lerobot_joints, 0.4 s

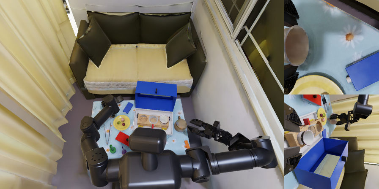R joints 2 -106 62 -107 -66 -54 24, 331 -328 248, 56 75 -34, 80 -60 0, 31. L joints -60 27 -71 -63 -2 64 -49, 563 290 36, 16 11 -98, -82 -53 -20, 72. Camera -143 45 1392, 54 -3 -84, -5 -100 1
{"right_j1.pos": 1.7, "right_j2.pos": -105.9, "right_j3.pos": 62.0, "right_j4.pos": -107.1, "right_j5.pos": -66.3, "right_j6.pos": -53.7, "right_j7.pos": 23.7, "right_grip.pos": 38, "left_j1.pos": -60.0, "left_j2.pos": 27.1, "left_j3.pos": -70.8, "left_j4.pos": -63.4, "left_j5.pos": -1.5, "left_j6.pos": 64.3, "left_j7.pos": -49.1, "left_grip.pos": 87}

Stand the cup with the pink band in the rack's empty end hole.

{"right_j1.pos": 1.7, "right_j2.pos": -105.9, "right_j3.pos": 62.0, "right_j4.pos": -107.1, "right_j5.pos": -66.3, "right_j6.pos": -53.7, "right_j7.pos": 23.7, "right_grip.pos": 39, "left_j1.pos": -64.9, "left_j2.pos": 36.6, "left_j3.pos": -70.3, "left_j4.pos": -81.0, "left_j5.pos": 1.5, "left_j6.pos": 66.8, "left_j7.pos": -59.0, "left_grip.pos": 79}
